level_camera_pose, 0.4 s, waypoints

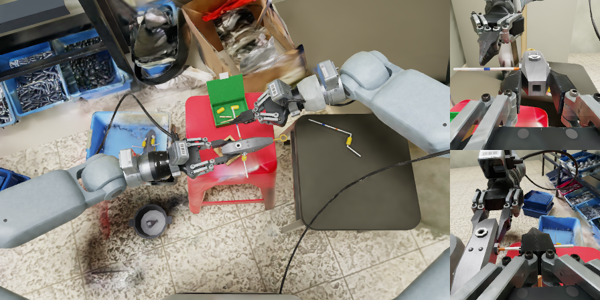R 10 706 298, -92 32 -21, -22 1 98, 0. L 10 720 237, 97 1 22, 22 -1 -97, 29. Camera 1285, -1 95 31, 100 1 0
R503677324408532479478501598000 L503680309597501522522499403029

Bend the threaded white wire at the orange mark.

R503676325408532479478501598000 L503680309597501522521535408000
